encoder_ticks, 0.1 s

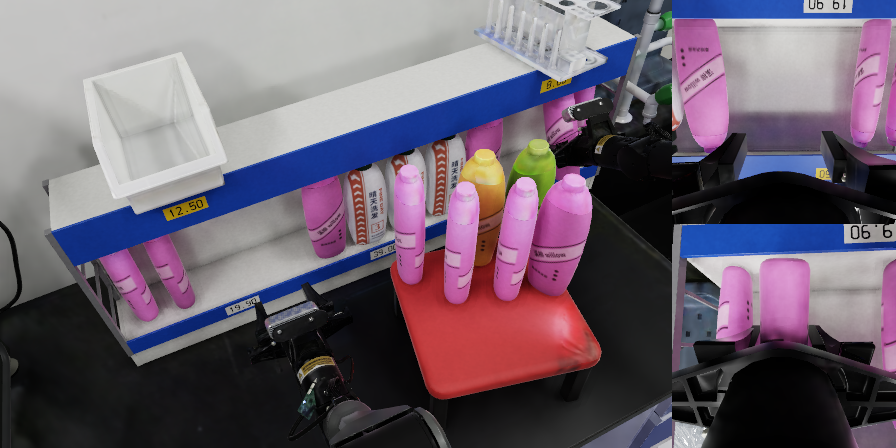R joints -5 111 -76 -4 0 6, 552 -343 183, 86 -9 -51, 10 100 -1, 44. L joints 0 96 -31 0 -58 0, 436 294 213, 100 -1 -3, 1 100 0, 66. Camera -99 369 905, 67 -22 -71, -41 -91 -10
1996,3315,1187,2002,2053,2112,44,2044,3146,1690,2048,1389,2045,66

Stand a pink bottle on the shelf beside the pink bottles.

1995,3341,1179,2030,1949,2079,33,1985,3113,1742,2047,1381,2045,67
